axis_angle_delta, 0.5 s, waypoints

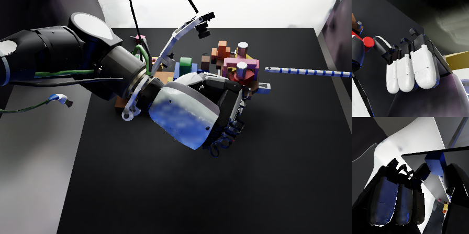R 445 -322 99, 13 45 -88, -98 19 -5, 20, tips 40 94 67, 43 48 72, 23 74 4, 38 72 -10, 49 71 -26. L 428 -48 92, 46 -55 -70, -84 -52 -15, 13, tips 35 -91 72, 34 -51 73, 17 -76 7, 31 -76 -4, 42 -80 -24. Camera 138 46 463, 56 0 -83, -4 -100 -3

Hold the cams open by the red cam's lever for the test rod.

right position: 0.0 0.3 0.0; rotation: 0.64 0.35 0.68 0.9; gripper: 0.0; thumb: 0.0 0.0 0.0; index: 0.0 0.0 0.0; middle: 0.0 0.0 0.0
left position: 0.0 0.0 0.0; gripper: 0.0; thumb: 0.0 0.0 0.0; middle: 0.0 0.0 0.0
